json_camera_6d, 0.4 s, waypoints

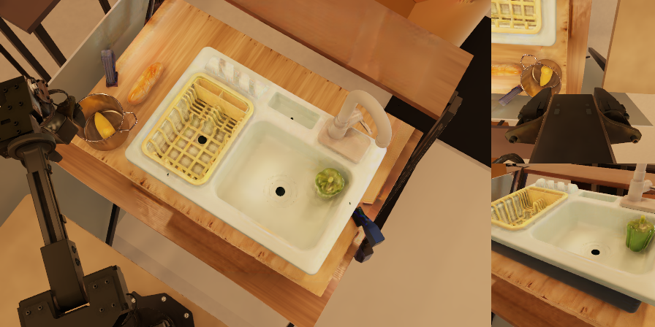R -274 -39 714, -1 29 96, -48 84 -26, 55. Camera 854, 0 -30 -95
{"arm": {"position": [-0.274, -0.039, 0.714], "rotation": [0.875, 0.464, -0.135, -0.483, 0.836, -0.258], "gripper": 0.055}}

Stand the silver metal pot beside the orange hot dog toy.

{"arm": {"position": [-0.275, -0.038, 0.714], "rotation": [0.877, 0.461, -0.135, -0.481, 0.837, -0.260], "gripper": 0.056}}
